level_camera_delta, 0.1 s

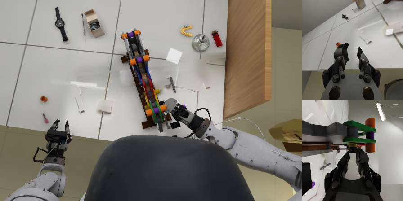R 55 869 173, -84 2 54, -1 -100 2, 18. L -365 962 114, 0 28 96, 91 40 -12, 25. Camera 1030, 0 98 21, 100 0 0

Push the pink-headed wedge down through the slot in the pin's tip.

R500500500500500500482 L461507497485480486499
